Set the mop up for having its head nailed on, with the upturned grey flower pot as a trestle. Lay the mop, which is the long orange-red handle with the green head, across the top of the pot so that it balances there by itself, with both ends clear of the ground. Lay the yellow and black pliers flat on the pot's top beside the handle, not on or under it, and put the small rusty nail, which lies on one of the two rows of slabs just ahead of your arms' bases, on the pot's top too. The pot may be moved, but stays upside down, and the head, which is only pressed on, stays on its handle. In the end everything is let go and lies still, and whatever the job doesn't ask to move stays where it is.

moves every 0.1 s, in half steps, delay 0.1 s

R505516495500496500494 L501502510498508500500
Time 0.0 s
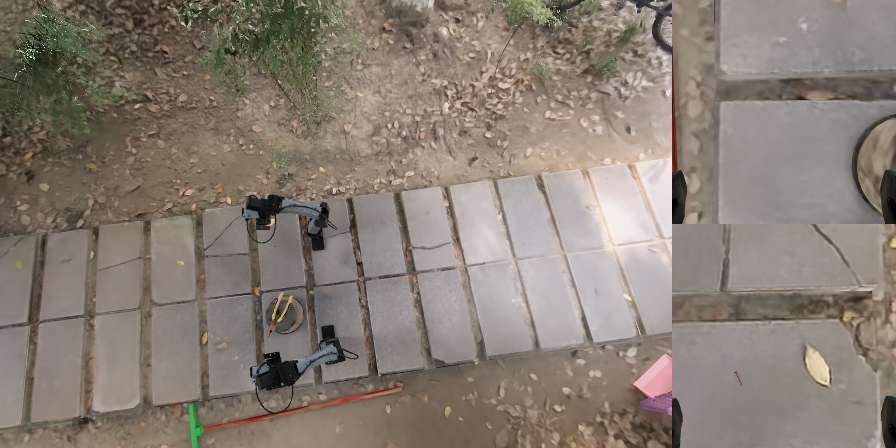C575 R401902359453588492488502599098 L423900184453588495490501600099

R507532489500492500494 L502504520498518498500
R517572474502480498482 L505510543494540497500
R523594460504470502485 L508516565493560495500
R527620447505458505473 L513522588489580495500
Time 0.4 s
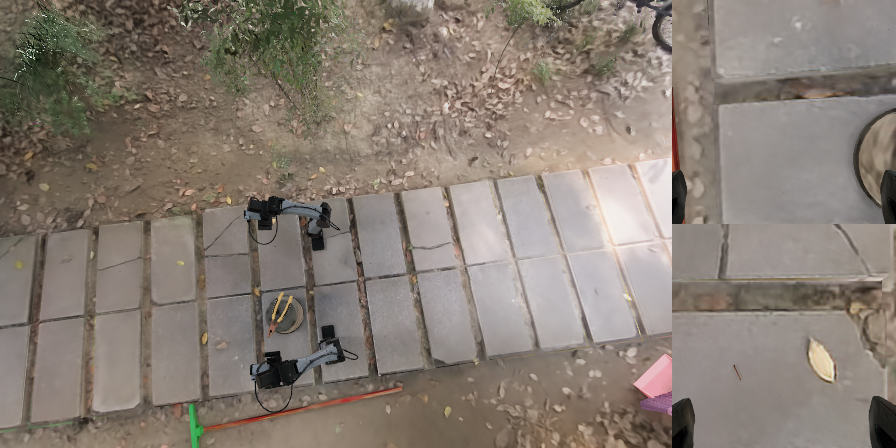C575 R404910358457590491485502599082 L423900187453588497499503600099

R523628442505452509481 L516520601488592497500
R517632440503450512471 L519520605486598498500
R512634437502448514481 L521520605486600500500
R508622438500450516474 L521522605486600502500
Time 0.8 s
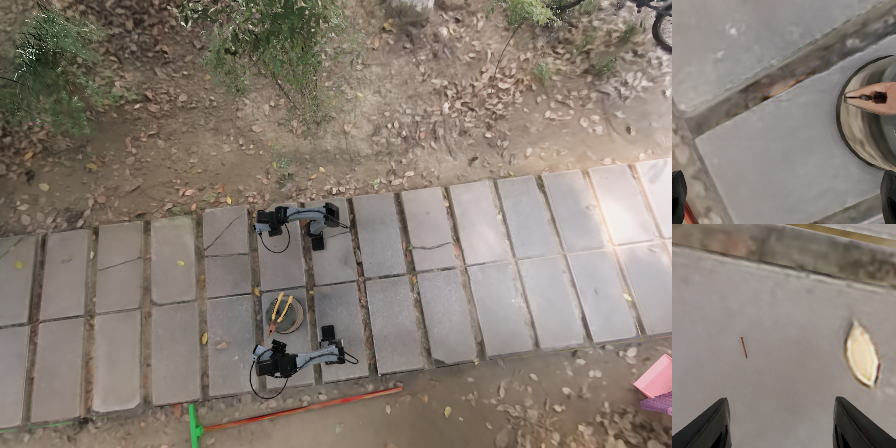C575 R413938349464592485461500592041 L423904203458590513548510587099

R503612440500454516484 L521522605485600504500
R496578451498464518486 L522522603487600506500
R491552461498472516494 L520520603489600509500
R483518472496482516500 L516520601491600511500
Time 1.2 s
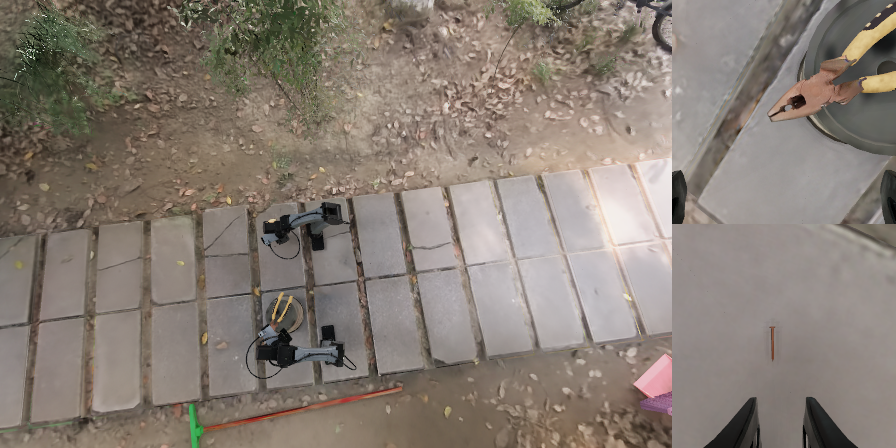C575 R416956342466592480445498583020 L426908219467591524584516552099

R484500480496488514500 L512520602493600511500
R490496487495492507500 L509524604493600511500
R497500488496492503500 L509526604495600511500
R503502490496492501500 L510524598496594514500
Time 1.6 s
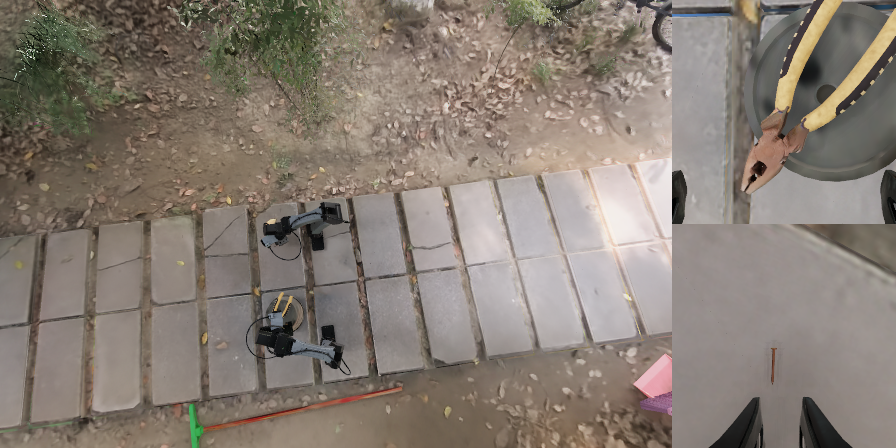C575 R414956341462590479443495582020 L427910233475591533597522511099

R505502491496494500500 L511520590500588514500
R507502493 L509514572503570510500
R505500495 L509510556503556506500
R502500496 L508504535503536504500
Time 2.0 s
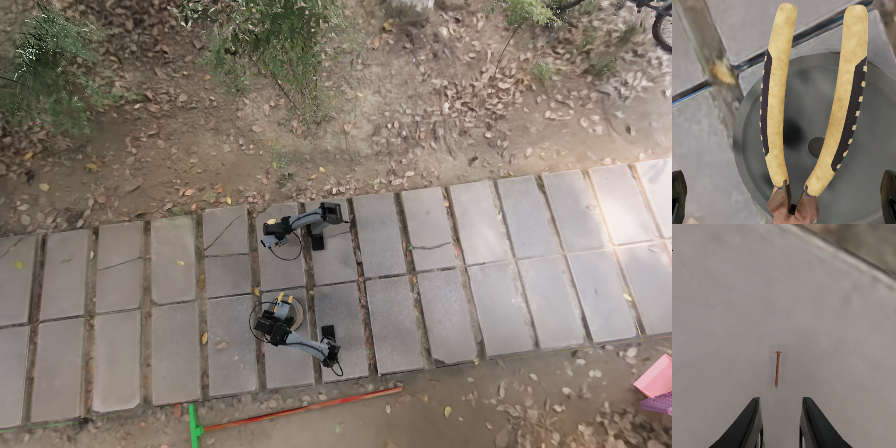C575 R414956340462589476441496581020 L428915246486591538591527468099

L507496523506522503500
L506492515506512503500
L506492513506508501500
L507492511506506499500
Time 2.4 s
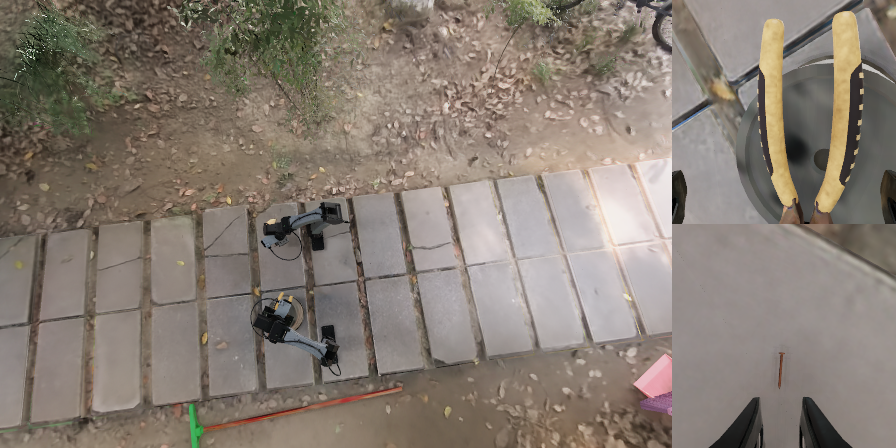C575 R414956340462589476441497580020 L428915248487591539588529462099

L507492511506506499500
L507492509506504499500
L505494507
L503496504
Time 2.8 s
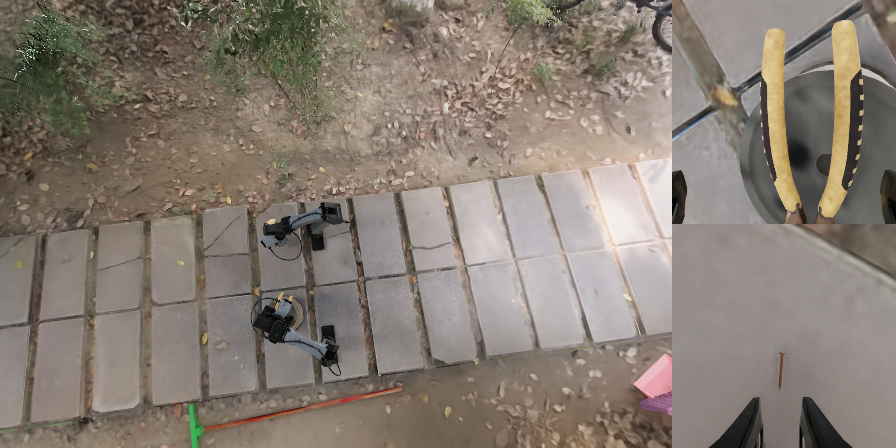C575 R414956340462589476440497580020 L429914249488590541587530461099

hold
hold
hold
hold
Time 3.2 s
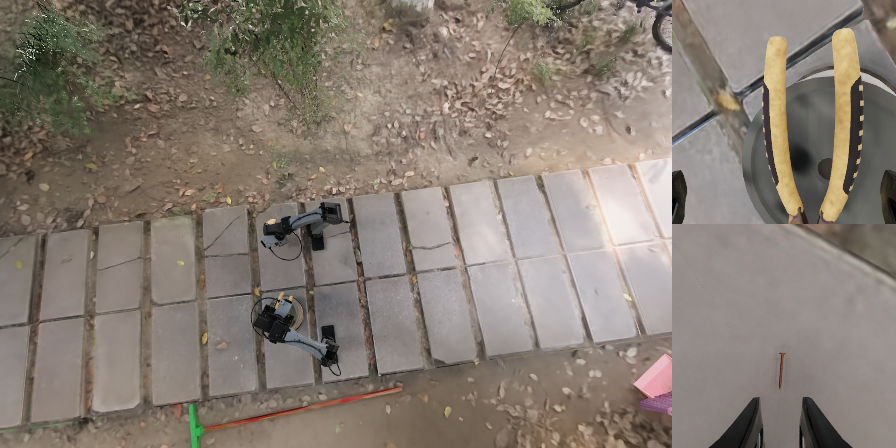C575 R414956340462589476440497580020 L429914249488590542587530461099

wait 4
R500508500502502500500 L502508500497500496500
R498516500502504500500 L503514504495500491500
R496536500502510500500 L504530513490498481500
R488550501502516502500 L506544519487496472500
R482558500500518502500 L506556519486494468500
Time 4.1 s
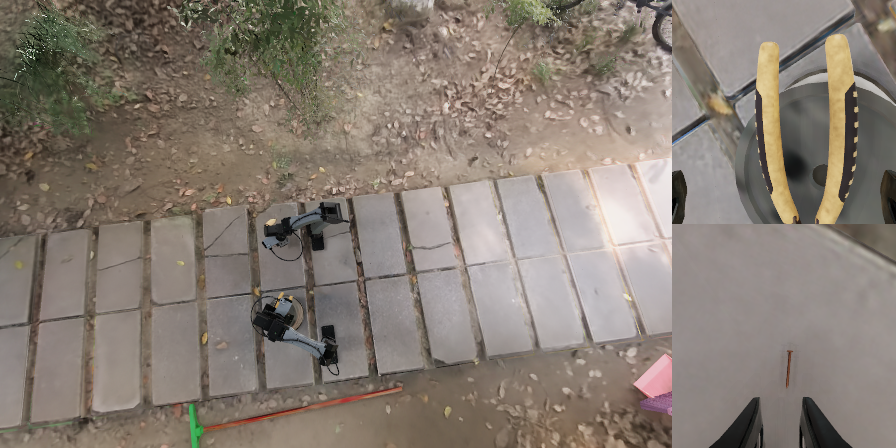C575 R416961339464590476441498581020 L430917251495591540588523459099

R476556501499518506500 L508560515484494468500
R471544503499516508500 L507554509487494476500
R472532501501512510500 L508550503490494481500
R472518501501510512500 L506546497492494485500
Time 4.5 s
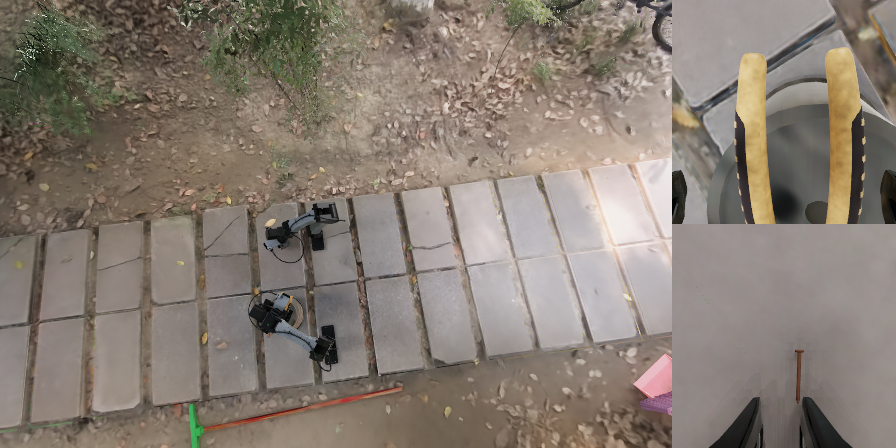C575 R416970339465591478445499584020 L430924255506593535590510458099

R500500500500500500500 L500500500500500500500
L500500500500500500500
R506500503 L498496500
R506500503
